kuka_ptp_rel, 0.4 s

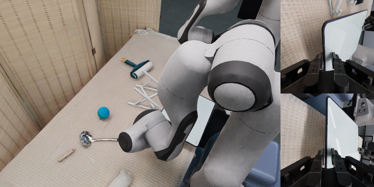R joints -4 2 -14 -165 49 120 61, 223 -184 85, -22 75 -62, -11 61 79, 15. L joints -8 0 9 -165 -59 123 24, 233 114 89, -27 -72 -64, -14 -63 76, 20. Camera 119 638 959, 29 -58 -76, -89 -45 0

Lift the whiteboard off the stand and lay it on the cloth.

R: PTP_REL {A1 4.38, A2 3.67, A3 4.97, A4 -2.42, A5 11.89, A6 2.33, A7 1.86}
R: GRIP(0.0)
L: PTP_REL {A1 4.03, A2 9.68, A3 3.68, A4 7.27, A5 10.88, A6 -5.53, A7 -0.48}
L: GRIP(0.1)
